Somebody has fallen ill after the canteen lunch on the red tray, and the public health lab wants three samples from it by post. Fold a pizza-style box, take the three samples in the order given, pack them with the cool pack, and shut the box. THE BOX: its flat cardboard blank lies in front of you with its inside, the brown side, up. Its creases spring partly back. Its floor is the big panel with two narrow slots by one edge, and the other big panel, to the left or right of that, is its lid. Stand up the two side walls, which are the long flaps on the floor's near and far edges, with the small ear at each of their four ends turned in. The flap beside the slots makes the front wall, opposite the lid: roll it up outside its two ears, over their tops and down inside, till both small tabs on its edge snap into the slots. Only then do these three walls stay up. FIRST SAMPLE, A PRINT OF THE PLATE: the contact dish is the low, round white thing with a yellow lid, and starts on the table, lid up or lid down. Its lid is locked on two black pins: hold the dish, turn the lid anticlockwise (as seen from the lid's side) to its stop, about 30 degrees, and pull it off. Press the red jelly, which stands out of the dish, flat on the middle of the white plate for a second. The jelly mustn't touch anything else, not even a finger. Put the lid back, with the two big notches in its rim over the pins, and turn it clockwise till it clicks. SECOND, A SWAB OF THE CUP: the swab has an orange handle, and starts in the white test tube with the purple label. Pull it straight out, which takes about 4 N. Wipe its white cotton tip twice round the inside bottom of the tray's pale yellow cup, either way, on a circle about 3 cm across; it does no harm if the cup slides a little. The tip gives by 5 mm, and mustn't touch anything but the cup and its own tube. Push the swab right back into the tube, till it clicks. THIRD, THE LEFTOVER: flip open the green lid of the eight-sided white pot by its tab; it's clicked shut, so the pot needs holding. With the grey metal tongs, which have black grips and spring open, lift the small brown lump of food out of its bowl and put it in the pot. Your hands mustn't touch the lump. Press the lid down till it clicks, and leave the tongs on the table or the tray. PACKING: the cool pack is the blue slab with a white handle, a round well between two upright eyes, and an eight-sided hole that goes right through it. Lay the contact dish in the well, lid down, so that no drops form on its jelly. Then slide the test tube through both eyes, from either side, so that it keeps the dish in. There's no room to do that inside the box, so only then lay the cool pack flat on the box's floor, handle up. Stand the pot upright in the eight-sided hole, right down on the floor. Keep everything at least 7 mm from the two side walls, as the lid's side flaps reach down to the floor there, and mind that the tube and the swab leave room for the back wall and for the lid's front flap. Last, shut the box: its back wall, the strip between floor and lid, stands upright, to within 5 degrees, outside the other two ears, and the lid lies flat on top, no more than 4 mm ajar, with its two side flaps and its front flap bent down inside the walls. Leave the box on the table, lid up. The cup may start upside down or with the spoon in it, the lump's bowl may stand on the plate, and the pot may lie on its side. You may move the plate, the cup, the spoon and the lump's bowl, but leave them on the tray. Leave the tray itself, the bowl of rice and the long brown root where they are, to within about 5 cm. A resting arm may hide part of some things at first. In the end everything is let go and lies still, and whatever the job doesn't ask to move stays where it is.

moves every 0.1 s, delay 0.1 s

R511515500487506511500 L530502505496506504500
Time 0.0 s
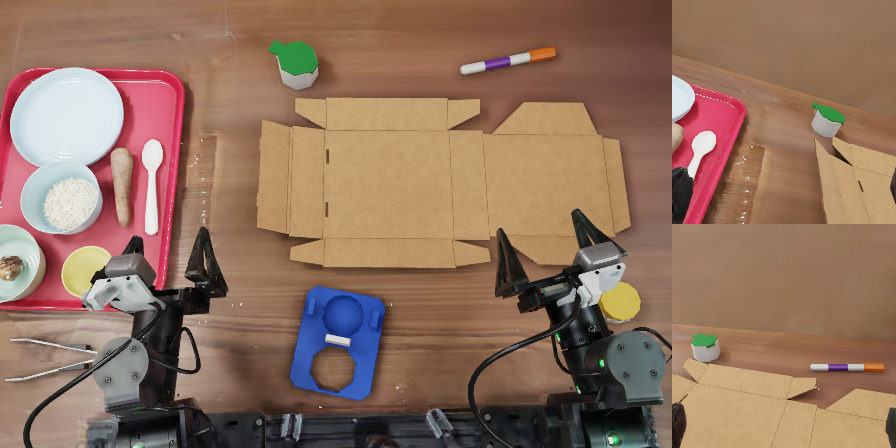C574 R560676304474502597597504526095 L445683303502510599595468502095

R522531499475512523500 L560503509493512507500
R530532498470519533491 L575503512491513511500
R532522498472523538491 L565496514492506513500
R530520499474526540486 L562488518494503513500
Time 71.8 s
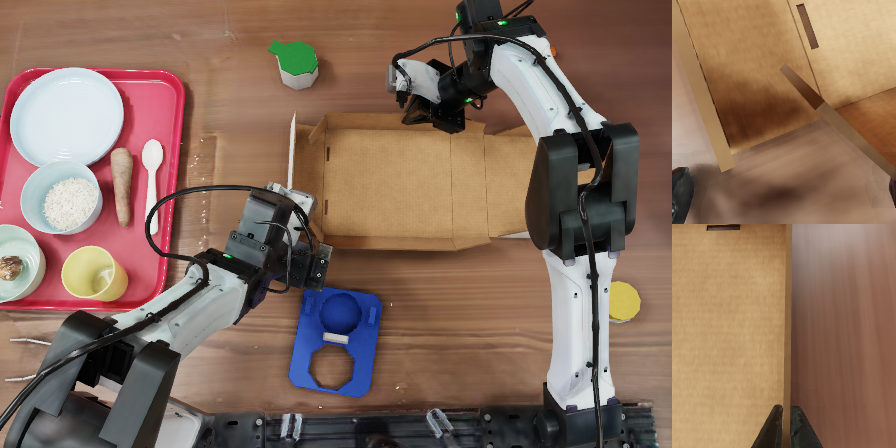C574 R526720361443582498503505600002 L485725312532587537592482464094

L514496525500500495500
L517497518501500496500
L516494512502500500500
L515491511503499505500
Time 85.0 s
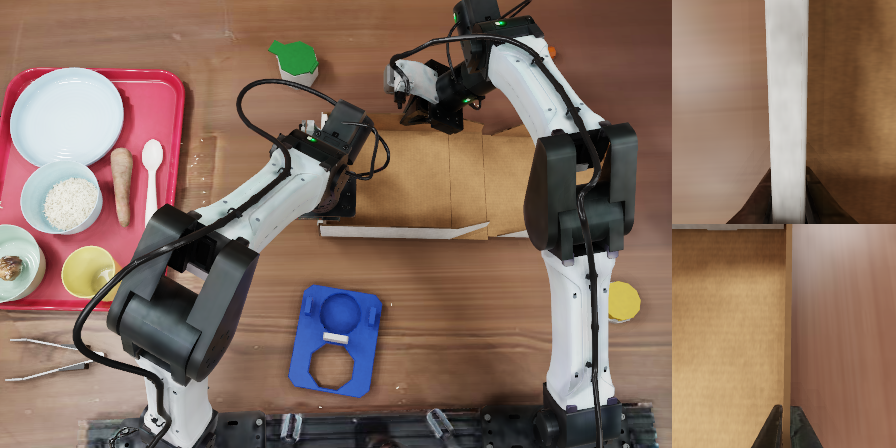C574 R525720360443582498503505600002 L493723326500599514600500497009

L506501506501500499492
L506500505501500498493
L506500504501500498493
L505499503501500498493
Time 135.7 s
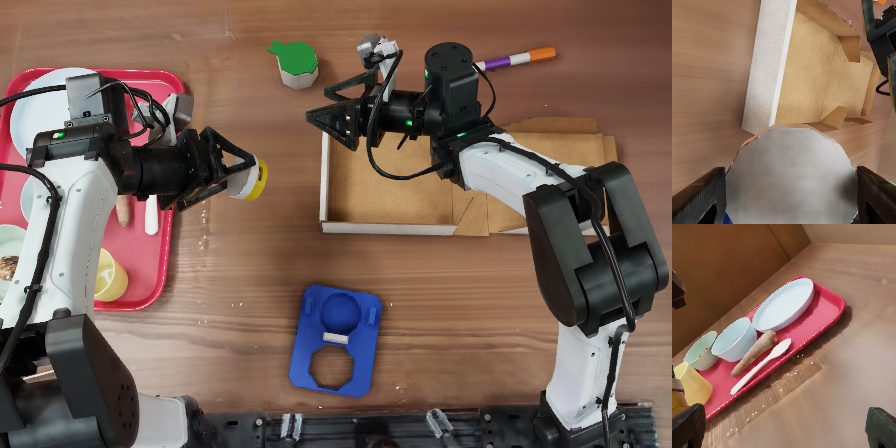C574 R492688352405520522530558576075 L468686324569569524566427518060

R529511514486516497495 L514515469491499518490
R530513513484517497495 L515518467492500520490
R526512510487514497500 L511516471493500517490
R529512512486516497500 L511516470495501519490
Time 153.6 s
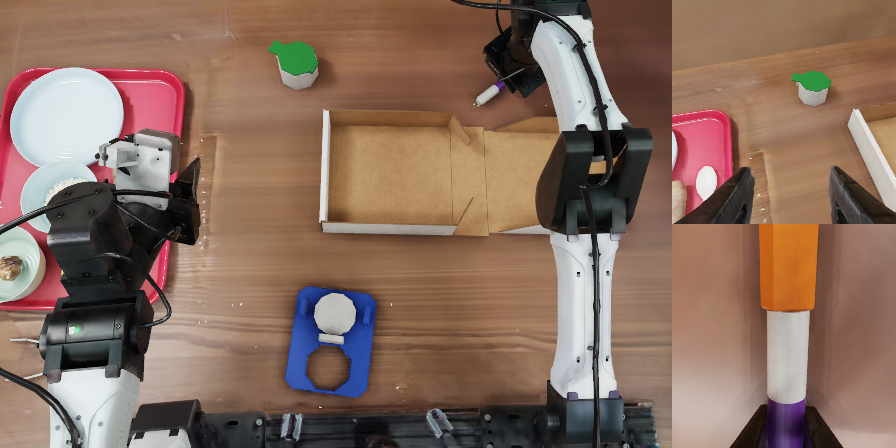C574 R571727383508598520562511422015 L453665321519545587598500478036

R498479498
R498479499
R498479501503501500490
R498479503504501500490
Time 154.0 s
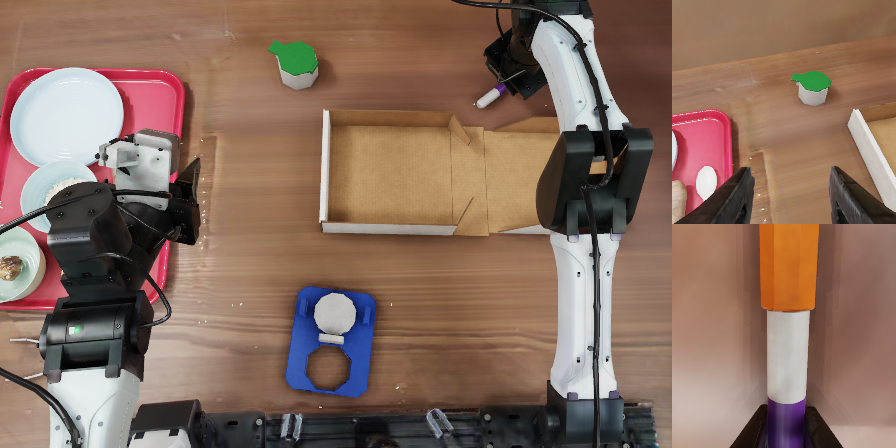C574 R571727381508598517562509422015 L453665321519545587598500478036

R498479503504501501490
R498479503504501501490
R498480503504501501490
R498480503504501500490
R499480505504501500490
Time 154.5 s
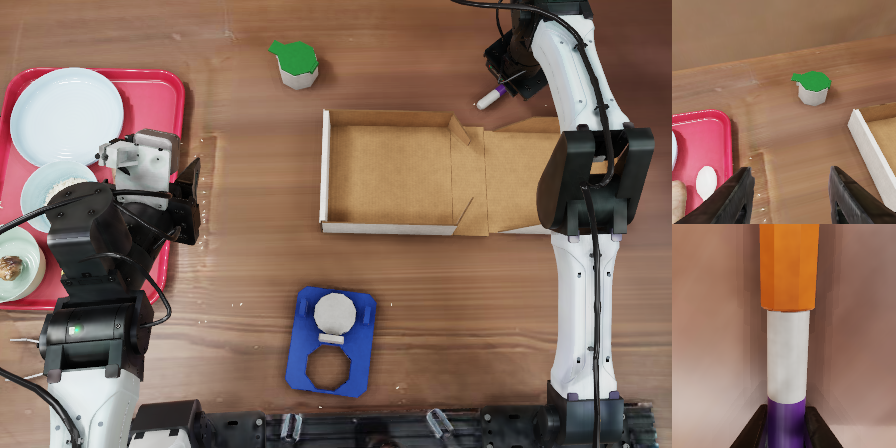C574 R571727381507598516562508422015 L453665321519545587598500478036

R499482506504500500490
R501484508505500500490
R501486508505500500490
R501489507504500500490
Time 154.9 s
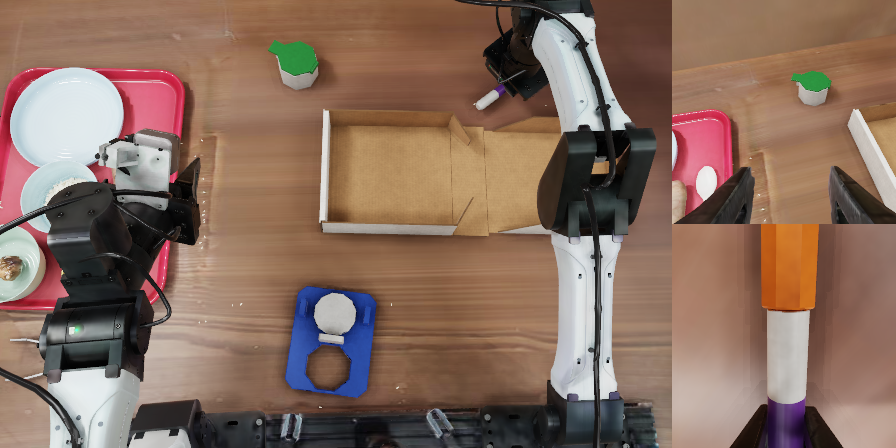C574 R570724380507598516562509422015 L453665321519545587598500478036

R501494505
R501500503
R501502502
R501502502
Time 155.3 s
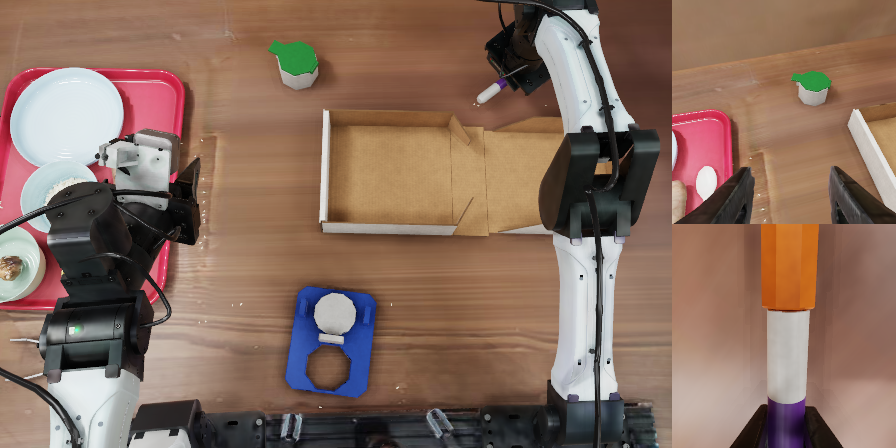C574 R570722381507598519562511422015 L453665321519545587598500478036

R501502501
R501503500
R501505499
R501505499
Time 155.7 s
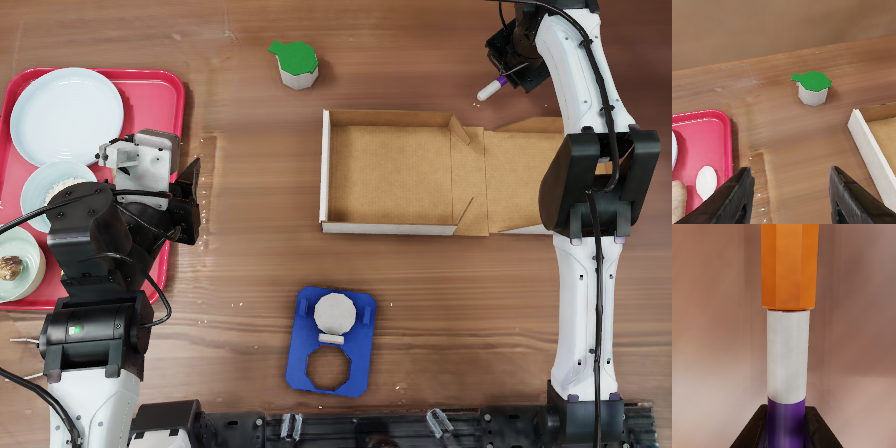C574 R570721382507598520562512422015 L453665321519545587598500478036

R501505498
R501506498
R501506497
R501506498
R501506497
R501506498
R500484496500500500490
R499462494502500500490
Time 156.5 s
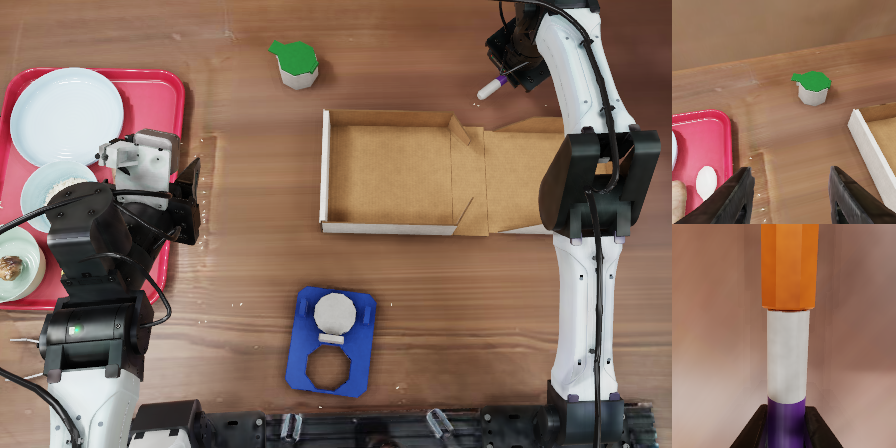C574 R570720382507598520562512422015 L453665321519545587598500478036

R495443495505499500490
R491426500510498500490
R481429501516491499490
R472442500520485497490
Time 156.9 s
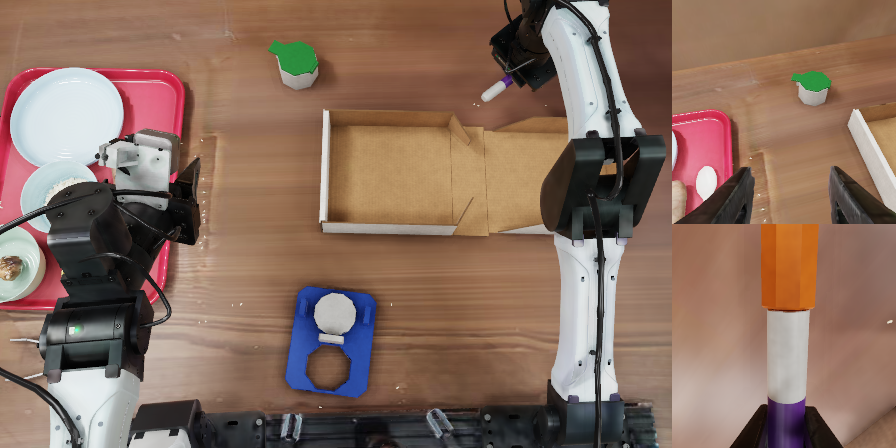C574 R569712379507598519562511423015 L453665321519545587598500478036

R465463490519480496490
R464480482517479494490
R466490479517479493490
R468490479518479492490
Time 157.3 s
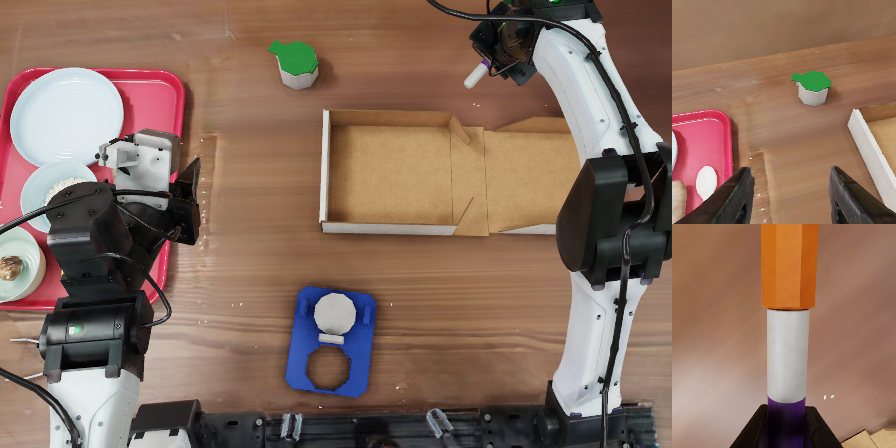C574 R558701379501590544575528441015 L453665321519545587598500478036

R468486481519478492490
R468484481519478492490
R468484482519479492490
R467486481520479492490
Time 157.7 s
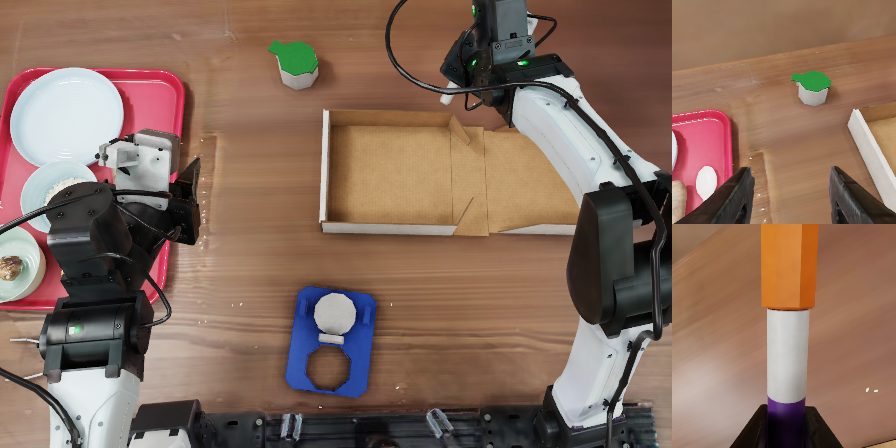C574 R545700375492576565588535469015 L453665321519545587598500478036

R466487481520478492490
R465488480519478492490
R464488481519478493490
R463488480520477493490
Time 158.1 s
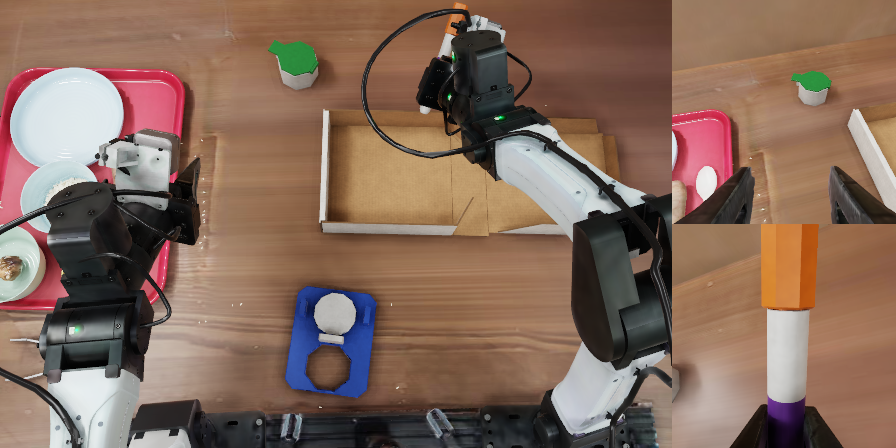C574 R535698371483561577594534493015 L453665321519545587598500478036

R462489479520477493490
R461490479520476493490
R460490479520476493490
R460491479520476493490
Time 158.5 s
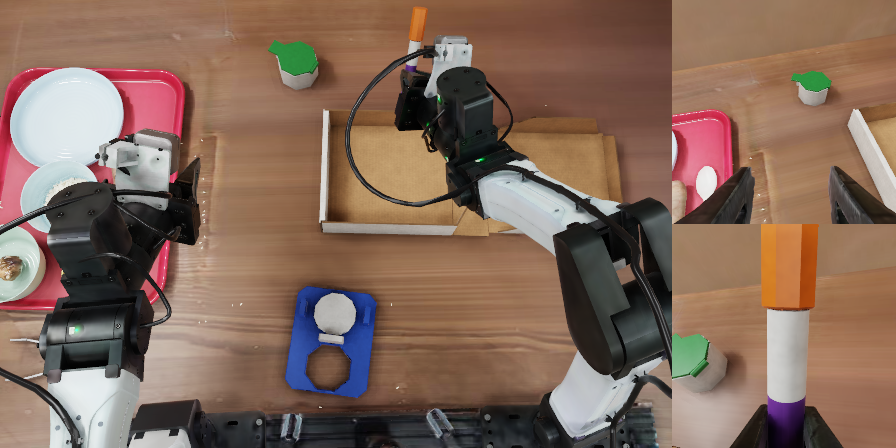C574 R523695368468542585593528522015 L453665321519545587598500478036

R459497478519476492490
R459505478518476491490
R459512477517476491490
R459513476517476490490
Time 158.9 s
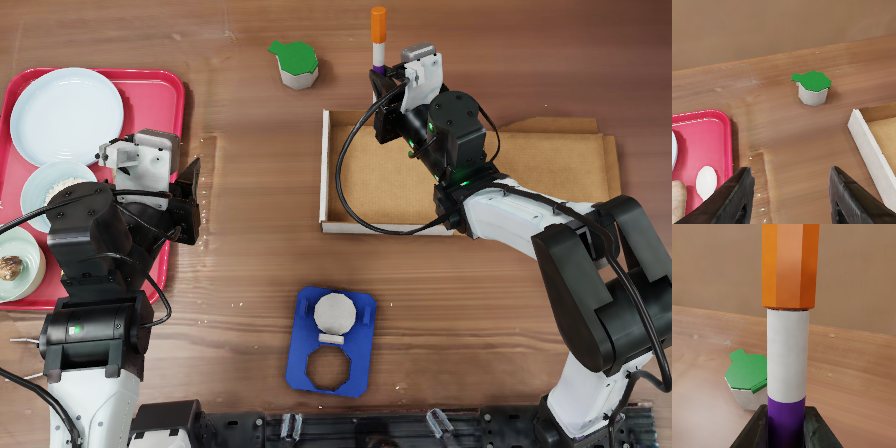C574 R510689364448519583586513550015 L453665321519545587598500478036

R459511476518476491490
R458509476519476491490
R458509476519476491490
R457506477520475491490
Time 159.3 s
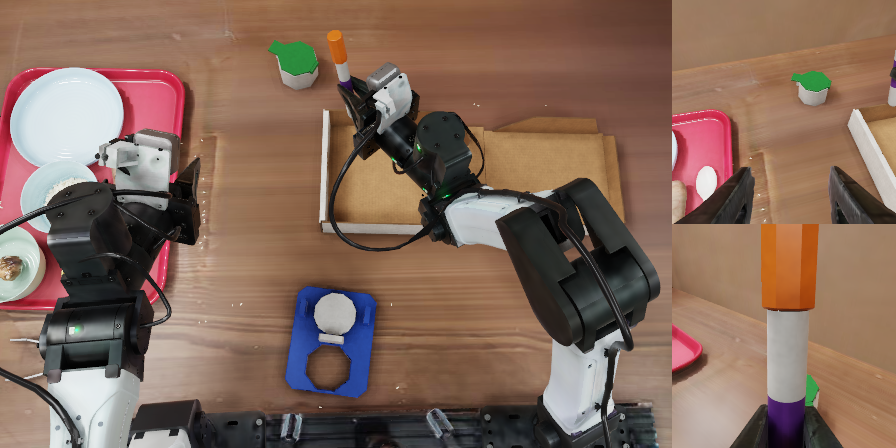C574 R500690359434508575575498566015 L453665321519545587598500478036

R456499479522475493490
R456493480524475494490
R456494479524475494490
R457496478523475494490
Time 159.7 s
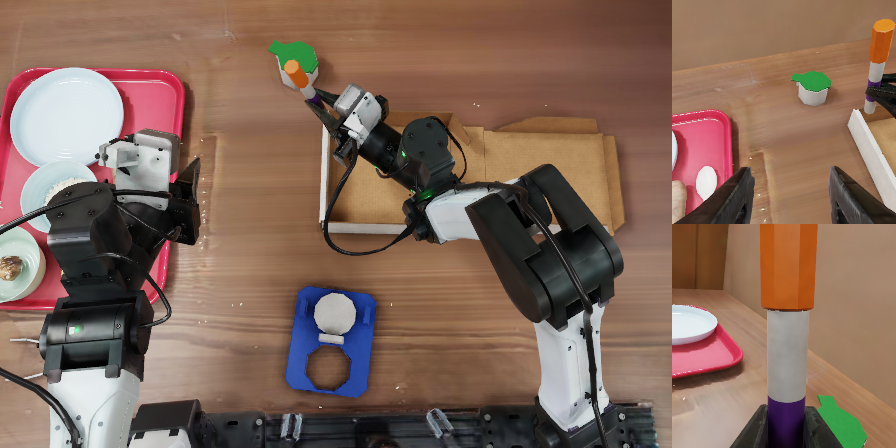C574 R486690354417497556555475580015 L453665321519545587598500478036

R457496477524475494490
R458496476524475494490
R458496477525475495490
R459496477525476495490
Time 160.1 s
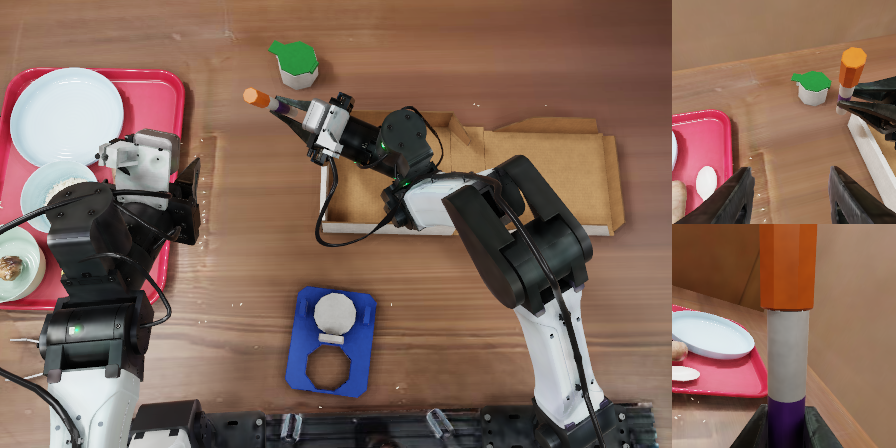C574 R475688351408491537537457582015 L453665321519545587598500478036

R452498482519481495490
R445498486513486496490
R459498489508491498490
R478500491505495500490
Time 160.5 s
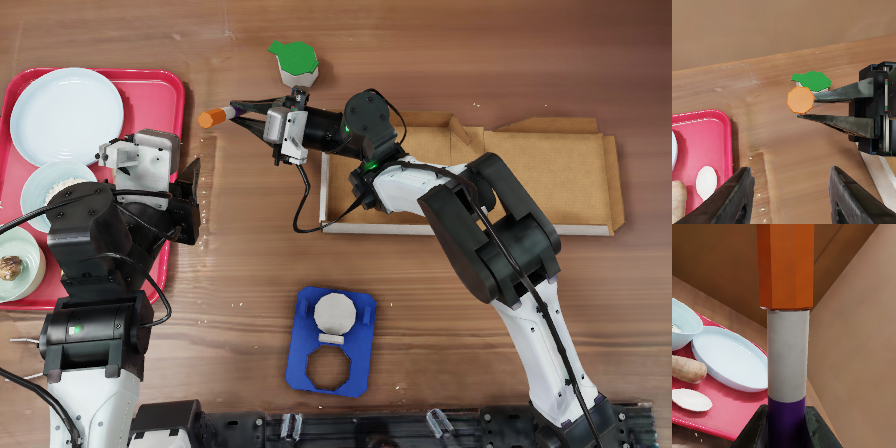C574 R460686347402490518521441578015 L453665321519545587598500478036

R494503497502498500490
R498505500
R499504500
R499502500
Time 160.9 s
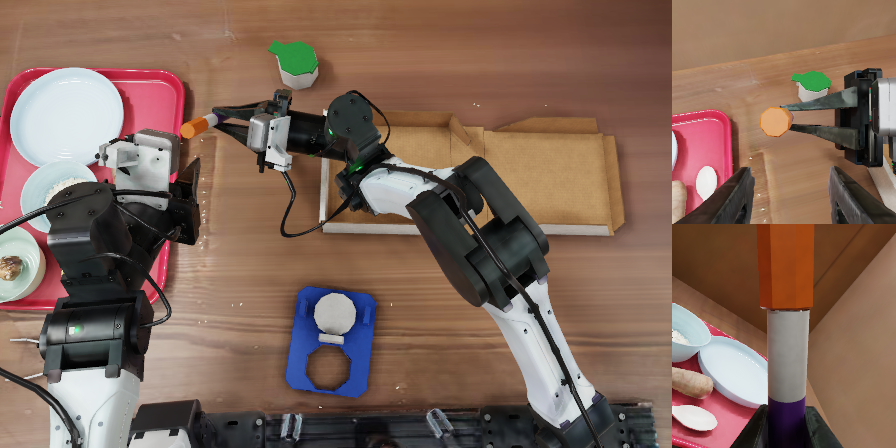C574 R456686345402490515518439577015 L453665321519545587598500478036

hold
hold
hold
hold
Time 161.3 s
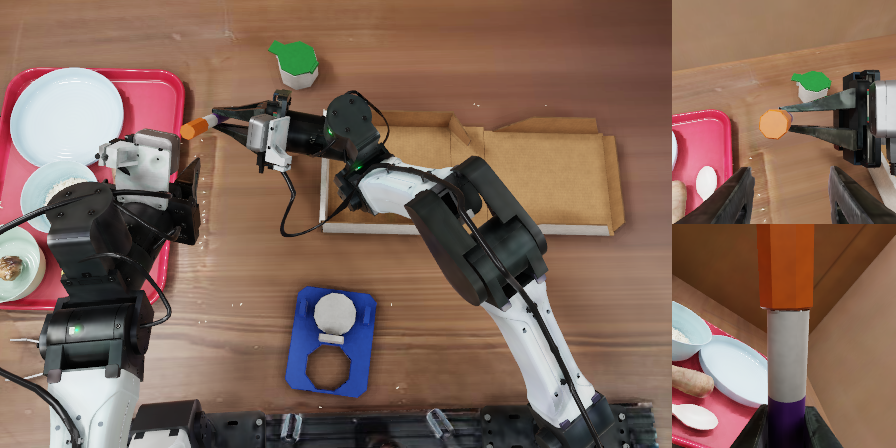C574 R456687345402490515518439577015 L453665321519545587598500478036

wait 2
L497502508499502500500
L494504516499504500500
L498507524499504500500
L505507527500505500500
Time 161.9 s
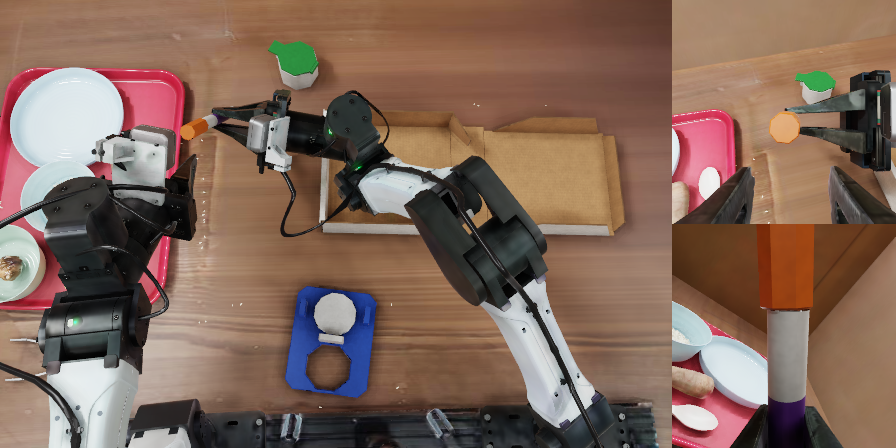C574 R456687345402490514518439577015 L451667324519546587598500479036

L509504527502504500500
L510502527502503500500
L510503524
L507502522
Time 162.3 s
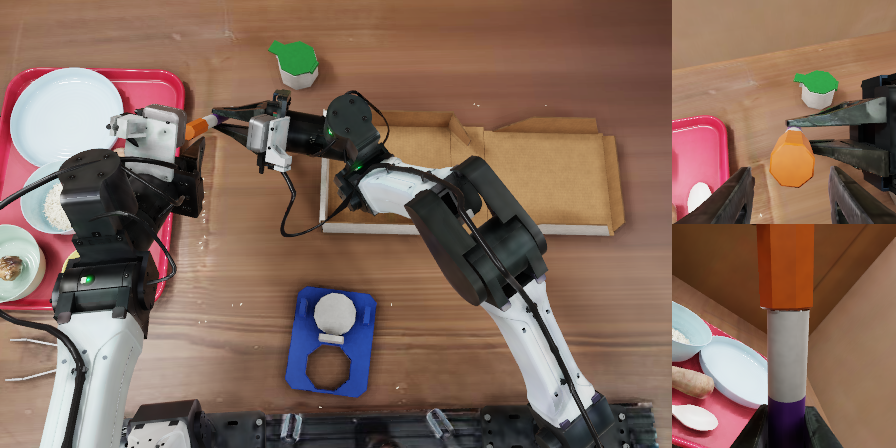C574 R456687345402490514518439577015 L453672332522547586597500475036

L503495516
L501490511
L501487508503500500500
L501487508503500500500
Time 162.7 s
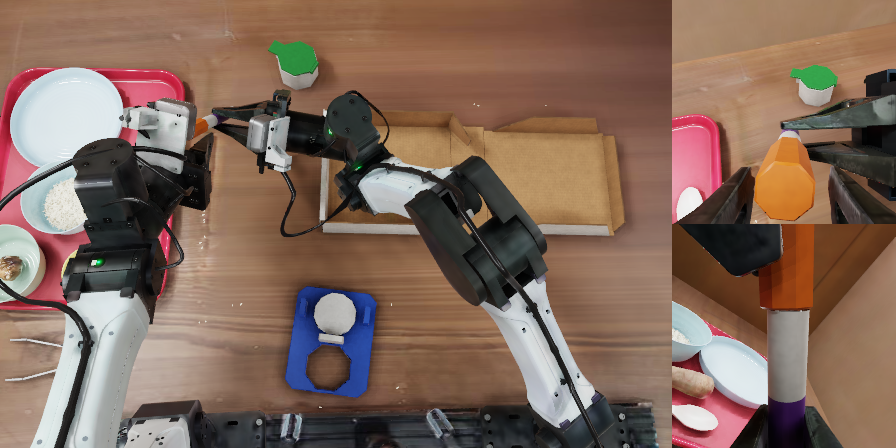C574 R456687345402490514518439577015 L454675335522548585597500475036

L501487508503500500464
L501490506502500500464
L500495503501500500483
L500496502501500500483
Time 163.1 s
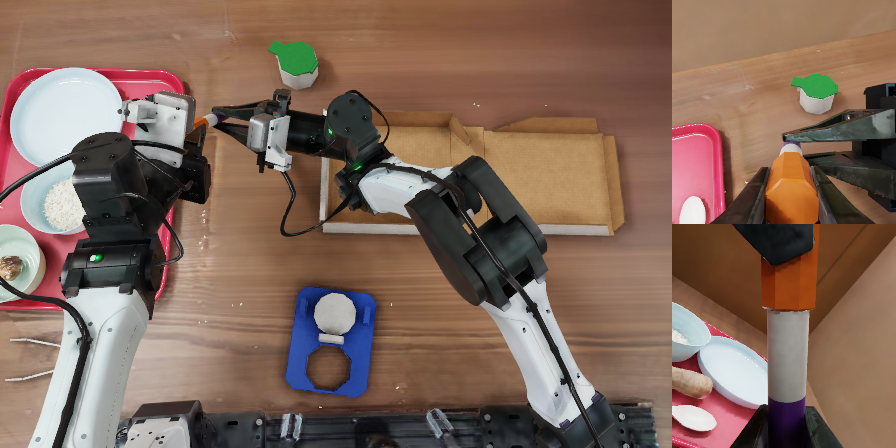C574 R456686346402489515518439577015 L454673336522547586597500475018

L500496501501500500483
L500496501
L500496501
L499492497
R500502499 L498487493
R500502500 L497483490
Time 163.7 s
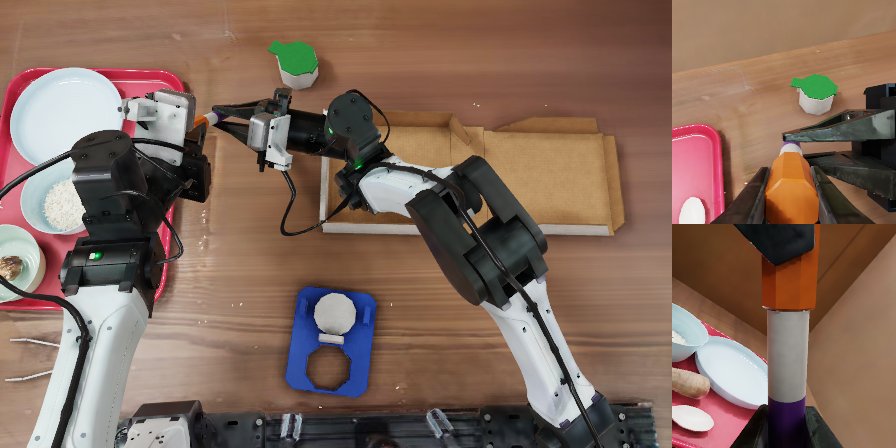C574 R456686346402489515518439577015 L454672336523547585597500474018

R500502500 L496478487
R500502502 L495466480504500500490
R501503504 L493455474505500500490
R501503504 L492449470505501500490
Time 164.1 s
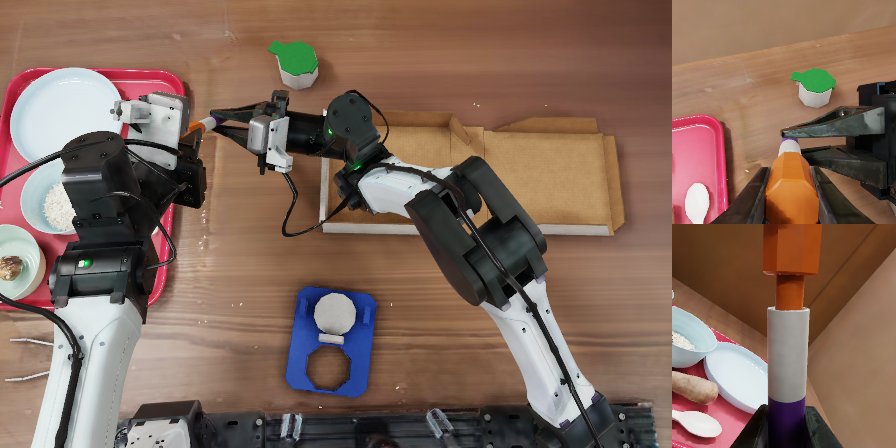C574 R456686344401489512516439577015 L453667332521549584597499476018

R501502502 L493455469504502500490
L494459470503503501490
R500502500 L494460469503503501490
R500502499 L490467469500500501490
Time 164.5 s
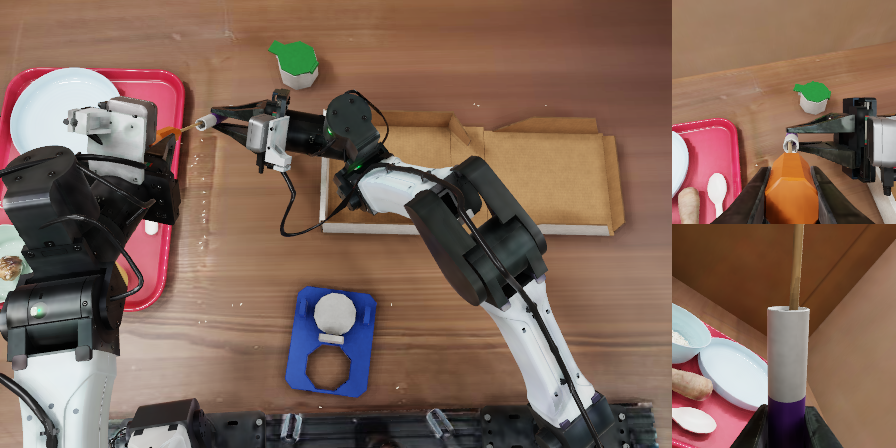C574 R456686345402489514518438577015 L450652322520548585597499478018

R500502499 L485474468497497500490
L480494474492493499490
L477509481489489498490
L475521484486487497490
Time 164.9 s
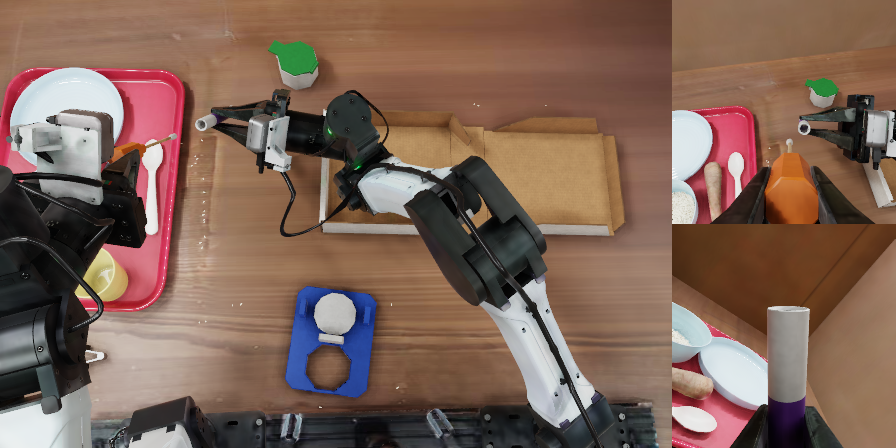C574 R456686345402489514518439577015 L444643313514552585599497485018

L471526485484484497490
L468526486483481497490
L467528486483480497490
L466528485483479497490
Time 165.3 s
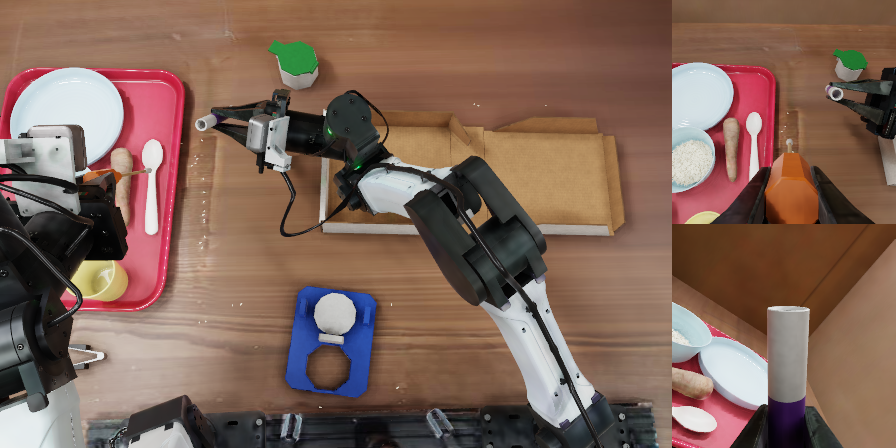C574 R456686345402489514518439577015 L435649308503564577600493502018

L466529484483478497490
L466527483483478497490
L466526482483478497490
L467526482484479497490
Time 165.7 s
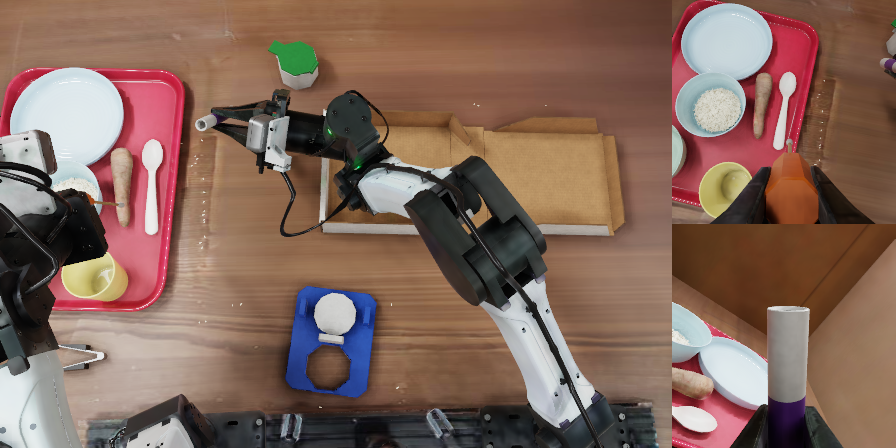C574 R456686345402489514518439577015 L426656305490576564597492524018

L471524483485481498490
L476521484487484498490
L485515487491489499490
L487513488492491499490
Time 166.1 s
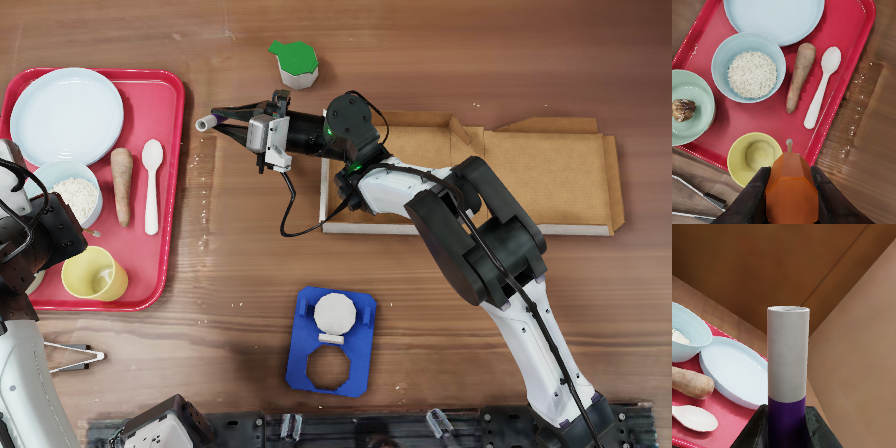C574 R456686345402489514518439577015 L417662302481585550590495542018

L489513488492492499490
L488515489492492498490
L490515489492492498490
L491513489493493498490
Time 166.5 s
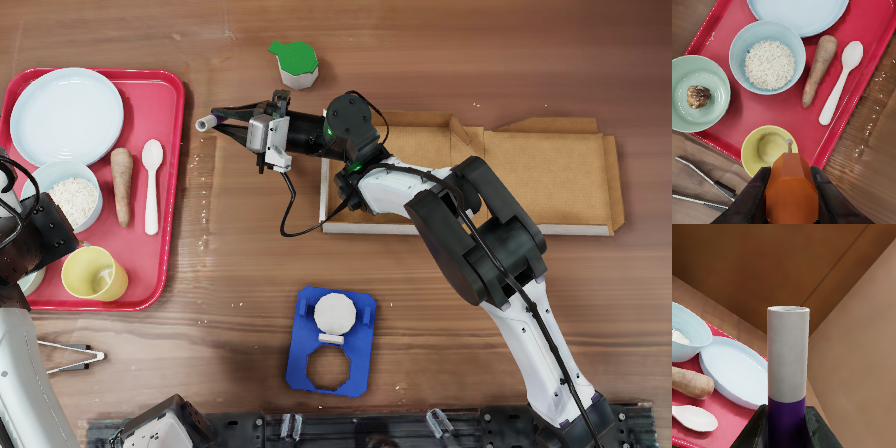C574 R456686345402489514518439577015 L414663300478587545588497547018

L492512489493493498490
L492512488493493498490
L493512489494494498490
L495510490495496498490
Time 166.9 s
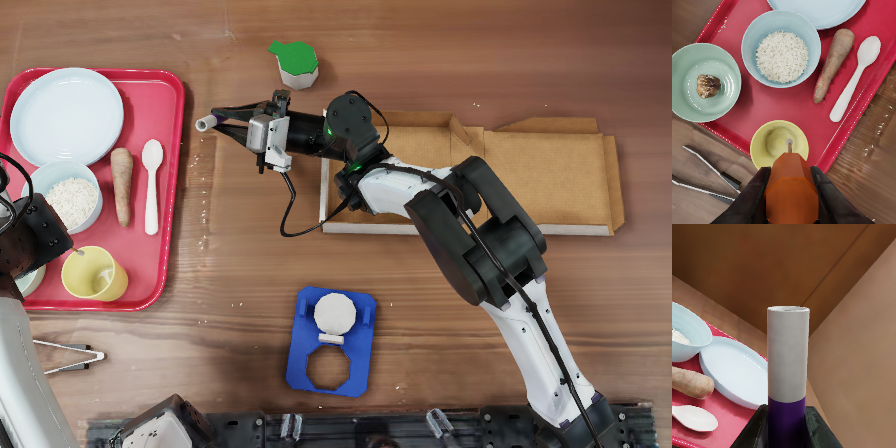C574 R456686345402489514518439577015 L411665299477589540585499552018

L497509492495497498490
L499508492496498498490
L499508493496498499490
L500508492496498499490
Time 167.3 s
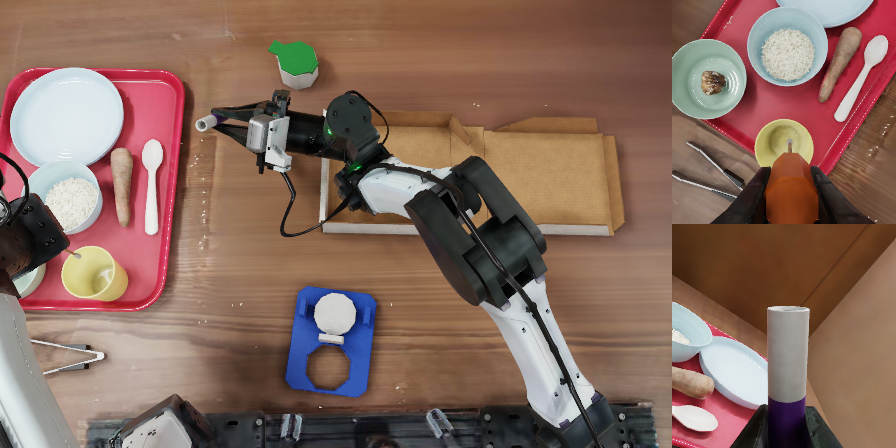C574 R456687345402489514518439577015 L410665299476589539584499554018

L500508492496498498490
L500508494497499498490
L500506496
L501506497
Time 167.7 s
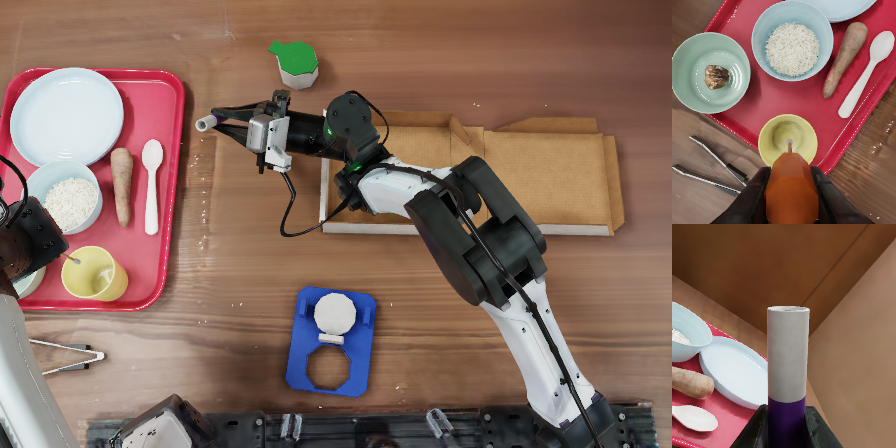C574 R456687345402489514518439577015 L410666298476590537584500555018

L502506498
L502506498
L502506498
L502505499
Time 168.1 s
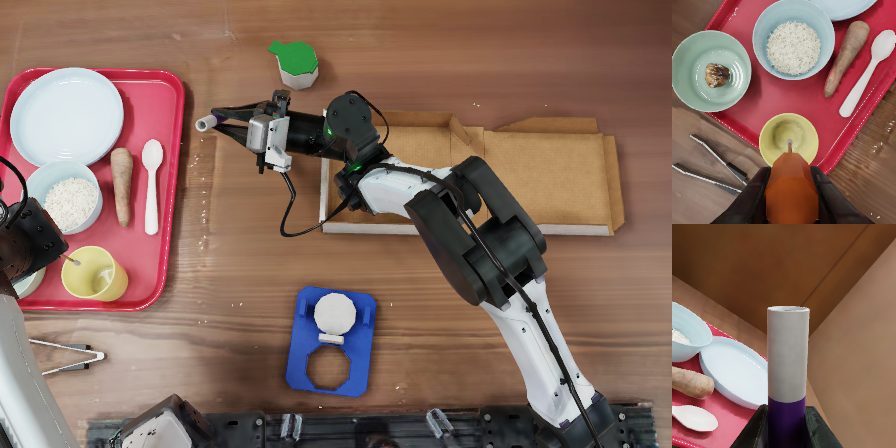C574 R456687345402489514518439577015 L410666297476590536583500555018

L501502499
hold
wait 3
L501513500
L501525499501500501490
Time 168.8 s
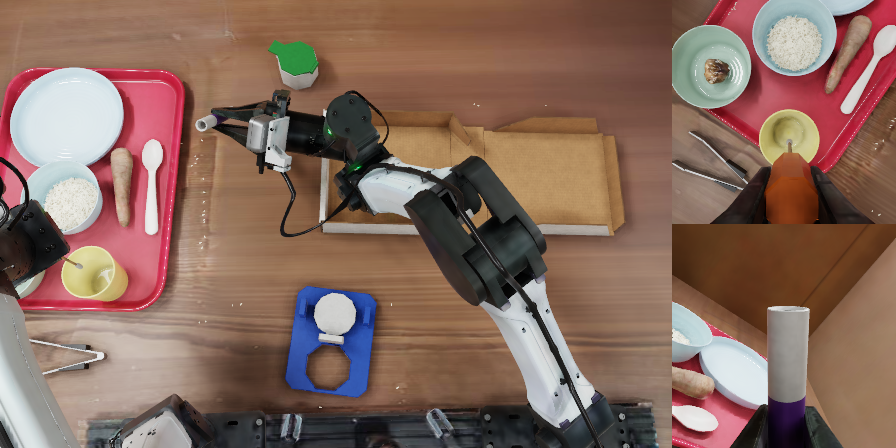C574 R456687345402489514518439577015 L410668297477591535583500555018

L499532498
L498529497503500503490
L495527497503500503490
L494526497503501502490
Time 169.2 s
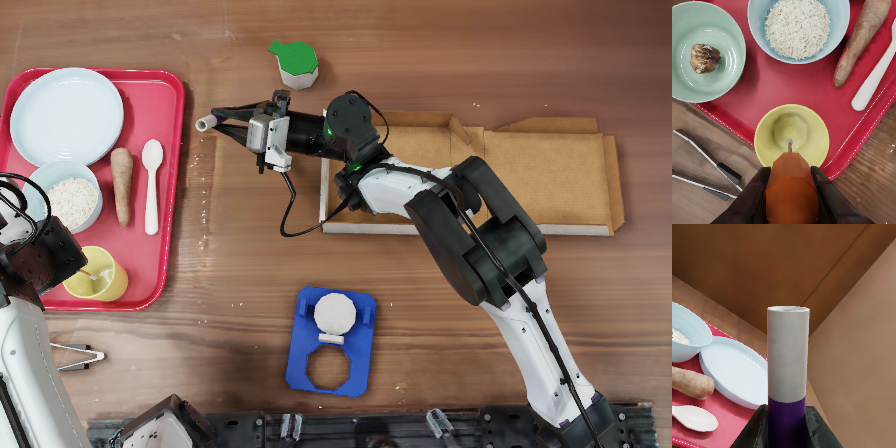C574 R456687345402489514518439577015 L410681296477591534583500556018

L496516498503501502490
L497512499503502502490
L497509502504502503490
L497509501504502502490
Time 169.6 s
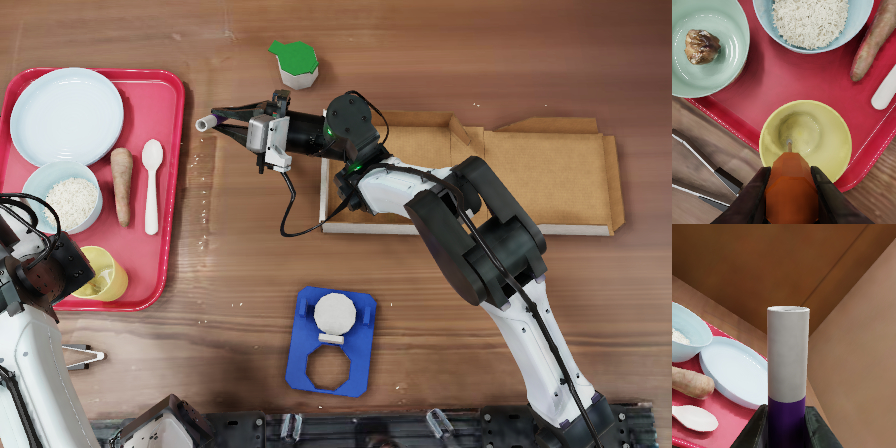C574 R456687345402489514518439577015 L408689294476591534582501557018

L498508501503502502490
L498503502504502502490
L499500504504502502490
L499500504504502502490
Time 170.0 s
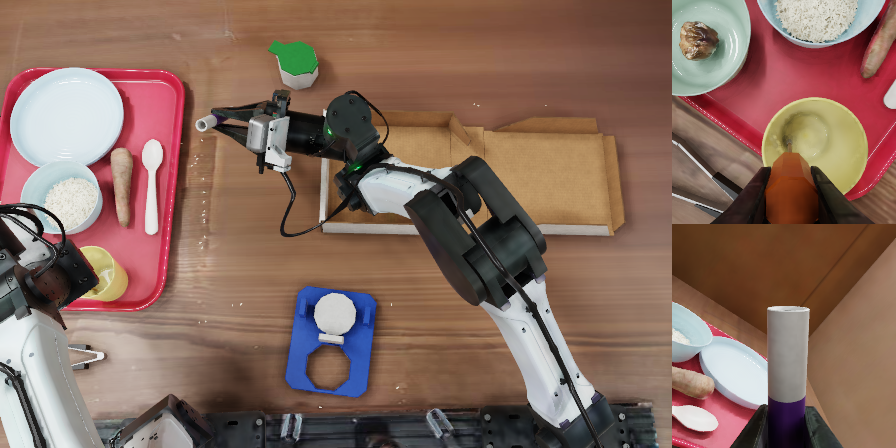C574 R456687345402489514518439577015 L408694293476591534582501557018

L500501504503502501490
L500501504503502501490
L500504503503501501490
L501506503
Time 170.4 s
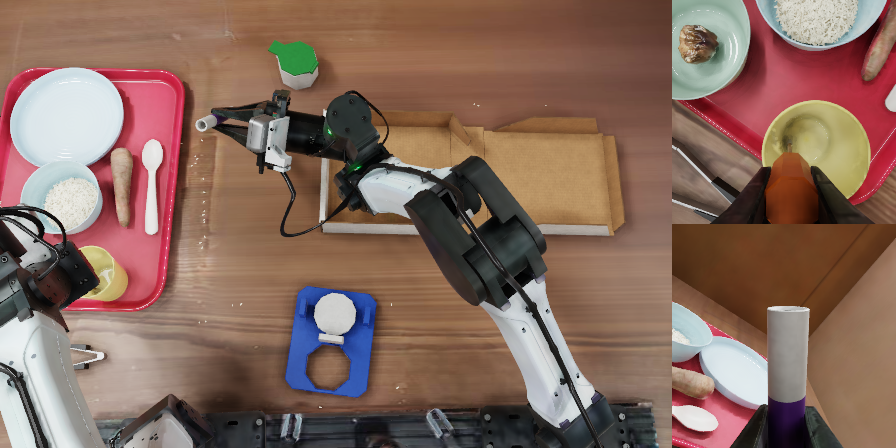C574 R456687345402489514518439577015 L407694293475590535583501556018

L501506502
L501506502
L502506501
L502506501
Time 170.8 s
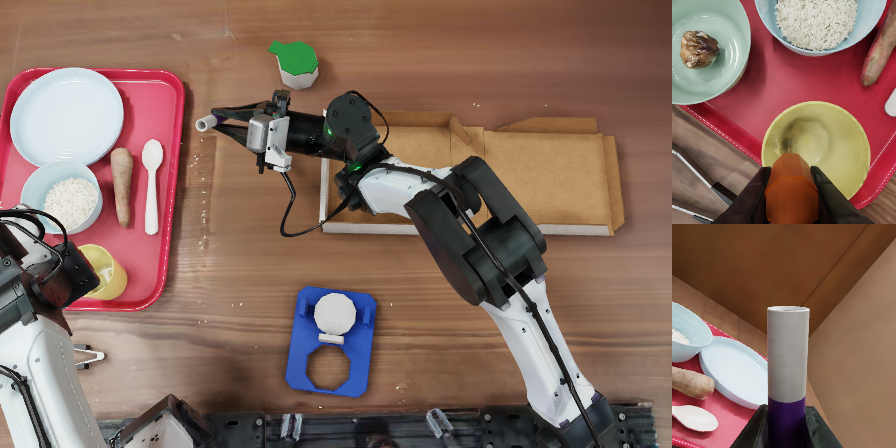C574 R456687345402489514518439577015 L407694294474589537583501556018

L502506501
L502506501
L502506501
L502506501
L502506501
L502506501
L502506501
L502506501
L501501502
L500496504
L500496504
L499496504
L504496500
L509496497
L514496498
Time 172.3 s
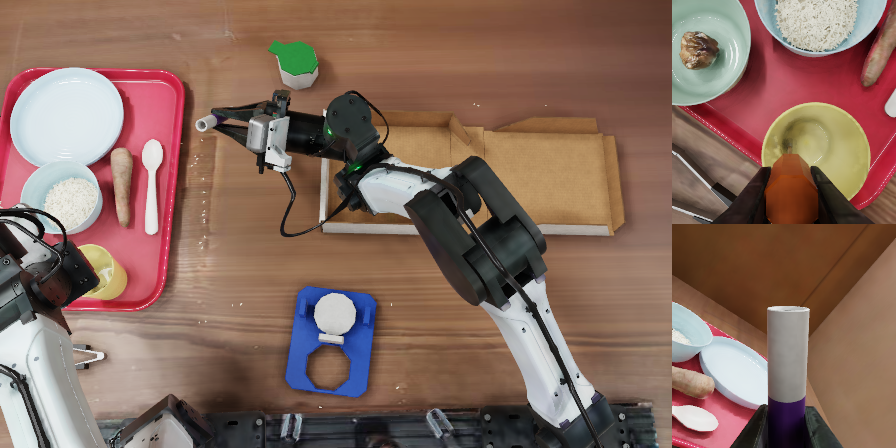C574 R456687345402489514518439577015 L407694294474589536583501556018

L517496499
L517497505
L515497508
L510498512
